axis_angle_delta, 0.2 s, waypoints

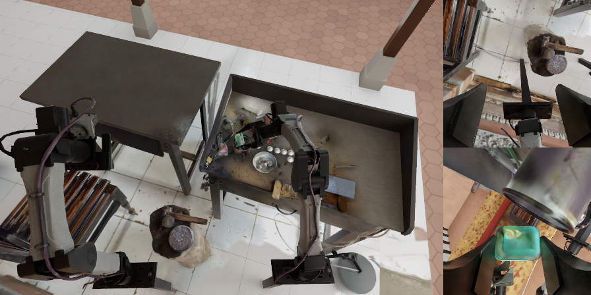R 504 -120 102, 18 75 -64, -81 -26 -53, 52. L 276 347 317, 48 -2 -88, -1 -100 1, 87. Camera -83 -22 987, 52 -1 -85, -2 -100 0

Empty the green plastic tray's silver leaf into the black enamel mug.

right position: -0.3 0.0 0.0; rotation: 0.57 0.82 -0.02 1.7; gripper: 1.1
left position: 0.0 0.0 0.0; gripper: 8.7
